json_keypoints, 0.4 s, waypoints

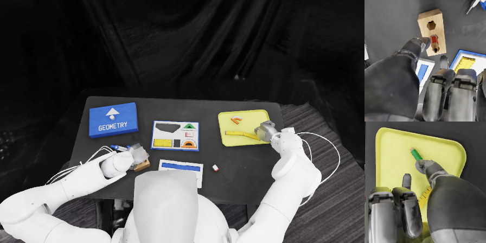R 549 -490 55, 63 -38 -68, -53 -85 -2, 20, tips -43 -82 197, -41 -107 196, -22 -77 99, -3 -78 93, 16 -85 82. L 369 184 98, 14 22 -96, 80 -60 -2, 32, tips -49 72 198, -50 113 197, -28 75 100, -8 77 94, 9 86 86. Camera 78 -28 1154, 43 -1 -90, -1 -100 0
{"right": {"points": [473.4, -444.4, 136.2, 559.9, -472.4, 55.2, 538.5, -506.7, 54.3], "thumb": [-43.0, -81.9, 196.6], "index": [-41.2, -107.3, 195.7], "middle": [-22.3, -77.1, 98.7], "ring": [-2.7, -78.1, 93.0], "little": [15.9, -85.0, 82.5]}, "left": {"points": [351.7, 157.0, 213.8, 389.8, 168.4, 97.6, 348.0, 199.5, 98.7], "thumb": [-49.0, 72.2, 197.6], "index": [-49.9, 113.0, 197.0], "middle": [-27.6, 74.9, 99.9], "ring": [-7.9, 76.9, 94.0], "little": [9.4, 85.9, 86.2]}}

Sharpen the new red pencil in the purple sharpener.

{"right": {"points": [473.4, -444.3, 136.0, 560.6, -471.1, 55.2, 537.8, -507.7, 54.2], "thumb": [-42.9, -82.0, 196.5], "index": [-41.1, -107.0, 195.6], "middle": [-22.3, -77.2, 98.6]}, "left": {"points": [351.4, 156.7, 191.1, 386.2, 171.8, 75.0, 350.3, 198.5, 76.4], "thumb": [-47.6, 75.0, 196.6], "index": [-48.6, 109.4, 195.9], "ring": [-7.8, 76.8, 94.2], "little": [9.4, 86.0, 86.1]}}
